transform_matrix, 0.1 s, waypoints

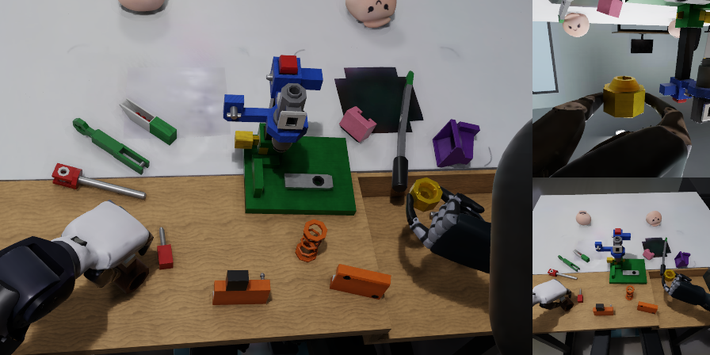R 421 -164 139, 96 26 -10, -26 97 -1, 39, tips -3 91 169, -5 148 186, -16 93 120, -33 96 122, -55 97 120. L 366 250 59, 0 1 -100, 71 -70 -1, 37, tips -1 108 159, -1 168 168, 8 104 106, 27 105 107, 46 109 110. Camera 3 195 849, 53 -16 -83, -9 -99 13
right matrix: -0.097 -0.259 0.961 0.421 -0.041 0.966 0.256 -0.164 -0.994 -0.014 -0.104 0.139; gripper: 0.039; thumb: -0.003 0.091 0.169; index: -0.005 0.148 0.186; middle: -0.016 0.093 0.120; ring: -0.033 0.096 0.122; little: -0.055 0.097 0.120
left matrix: 0.700 0.714 -0.002 0.366 0.714 -0.700 0.009 0.250 0.005 -0.007 -1.000 0.059; gripper: 0.037; thumb: -0.001 0.108 0.159; index: -0.001 0.168 0.168; middle: 0.008 0.104 0.106; ring: 0.027 0.105 0.107; little: 0.046 0.109 0.110

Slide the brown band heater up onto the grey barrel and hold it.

right matrix: -0.099 -0.268 0.958 0.421 -0.035 0.963 0.266 -0.164 -0.994 -0.007 -0.105 0.139; gripper: 0.000; thumb: -0.003 0.091 0.170
left matrix: 0.699 0.715 0.002 0.367 0.715 -0.699 0.003 0.249 0.003 -0.001 -1.000 0.059; gripper: 0.000; thumb: 0.000 0.113 0.157; index: 0.000 0.156 0.167
